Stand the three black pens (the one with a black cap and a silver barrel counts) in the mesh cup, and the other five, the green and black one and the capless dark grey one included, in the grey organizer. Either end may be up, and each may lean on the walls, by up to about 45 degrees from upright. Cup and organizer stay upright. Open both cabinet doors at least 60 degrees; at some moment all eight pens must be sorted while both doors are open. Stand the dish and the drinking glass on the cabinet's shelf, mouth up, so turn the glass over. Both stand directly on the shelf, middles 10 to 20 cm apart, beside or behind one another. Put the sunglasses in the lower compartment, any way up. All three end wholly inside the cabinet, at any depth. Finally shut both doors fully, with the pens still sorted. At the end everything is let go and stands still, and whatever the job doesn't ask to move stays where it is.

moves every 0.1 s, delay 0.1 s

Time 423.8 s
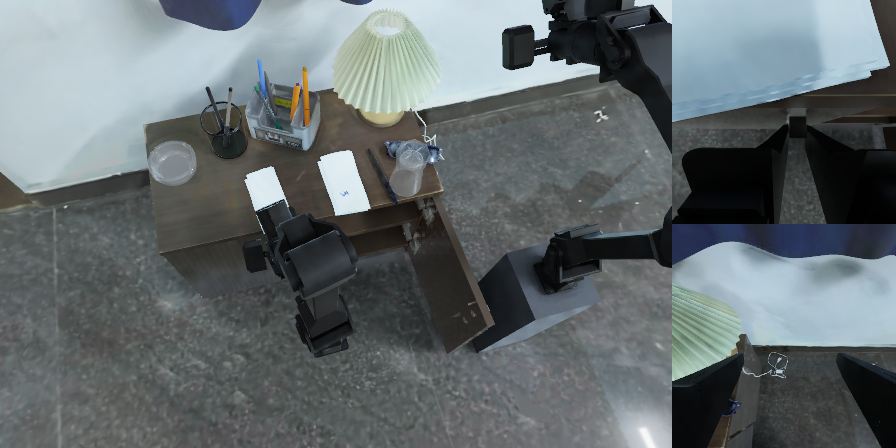C567 R582659410481565573597500525086 L474746346488587548597501524012

L502501490496504499500
L502501488495505499500
L501500485495506499500
L502501484494507499500
L502501484494507500500
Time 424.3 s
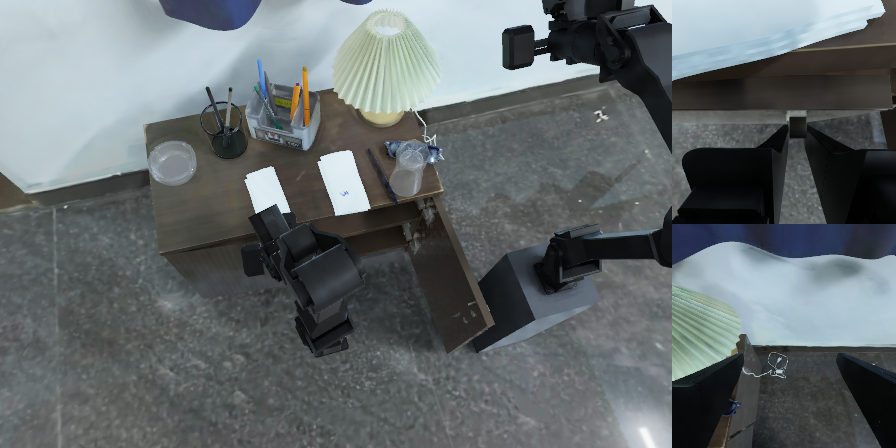C567 R582659410481565573597500525086 L475746341493590543599500515012

L501500485494507500500
L500500484494507500500
L500501484494507500500
L500501490497504500500
L500501490497504500500
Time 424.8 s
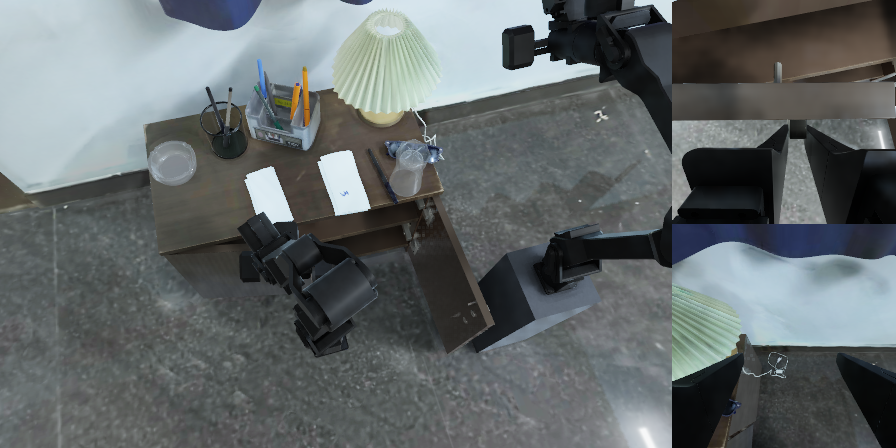C567 R582659410481565573597500525086 L475746334499594535600500503012

L499501486495505500500
L499500490496504500500
L498500491496504501500
L499501488495505501500
L499500491497504501517
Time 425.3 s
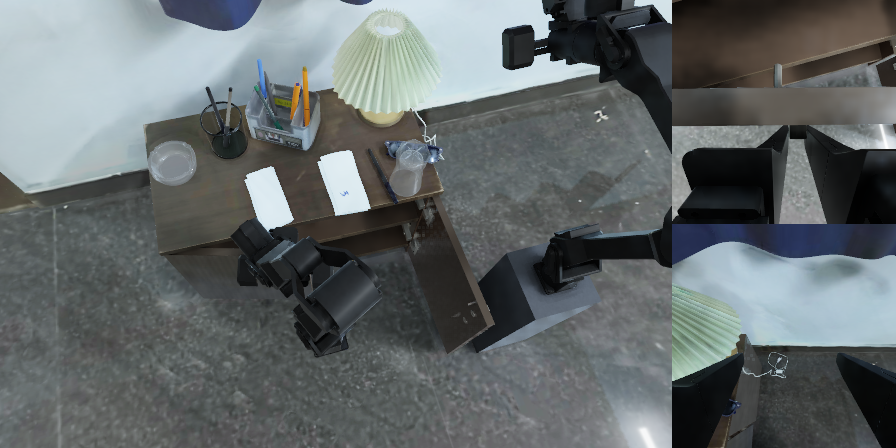C567 R582659410481565573597500525086 L475746329501596529600500495011

L499500497499501501517
L499500500500499500511
hold
hold
hold
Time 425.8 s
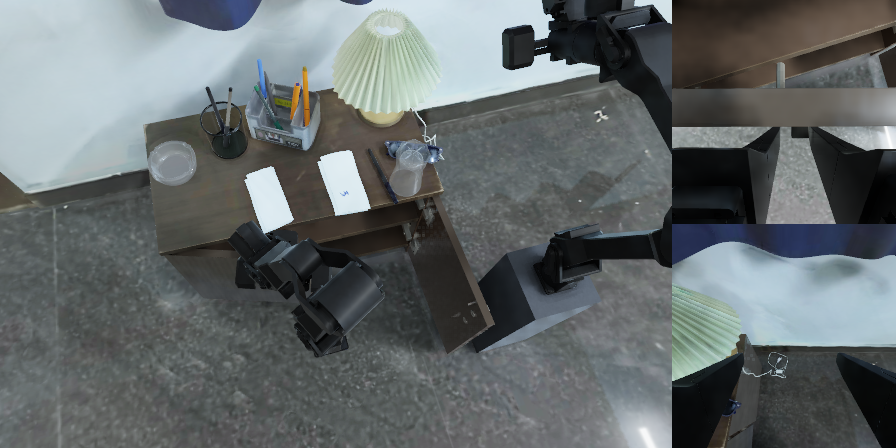C567 R582659410481565573597500525086 L475746327501596527600501495026

hold
L500495500
L500490499
L500487499
L501487498
L500486500498497500495
